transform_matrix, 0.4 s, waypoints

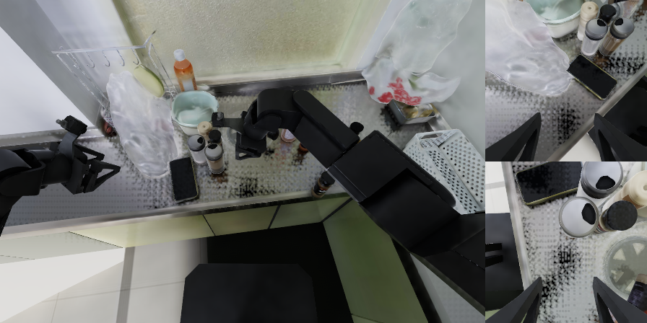R 539 33 143, 1 40 -92, 100 -3 0, 54. L 461 341 201, 53 -37 -77, -57 -82 0, 55. Base. Camera 218 25 639, 49 0 -87, 0 -100 0
right matrix: 0.033 0.999 0.010 0.539 0.918 -0.034 0.395 0.033 0.395 -0.004 -0.918 0.143; gripper: 0.054
left matrix: 0.631 -0.569 0.527 0.461 -0.433 -0.822 -0.369 0.341 0.643 0.005 -0.765 0.201; gripper: 0.055
base: 0.000 0.000 0.000

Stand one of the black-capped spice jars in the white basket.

right matrix: 0.033 0.999 0.010 0.539 0.918 -0.034 0.395 0.033 0.395 -0.004 -0.919 0.143; gripper: 0.053
left matrix: 0.631 -0.569 0.528 0.461 -0.432 -0.823 -0.370 0.341 0.645 0.005 -0.764 0.201; gripper: 0.056
base: 0.020 0.003 0.000
